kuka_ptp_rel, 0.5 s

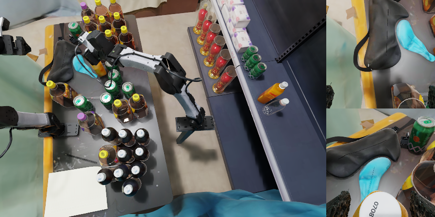R joints 57 125 106 -11 0 0, 344 172 192, 47 73 -50, 84 -54 0, 61. L joints 13 76 99 -84 6 11, 272 404 313, 48 0 -88, -1 -100 -1, 94. Camera -206 -141 896, 32 -5 -95, -6 -100 4

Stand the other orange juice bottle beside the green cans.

R: PTP_REL {A1 -0.05, A2 0.17, A3 0.58, A4 -0.76, A5 -0.07, A6 -0.33}
R: GRIP(0.0)
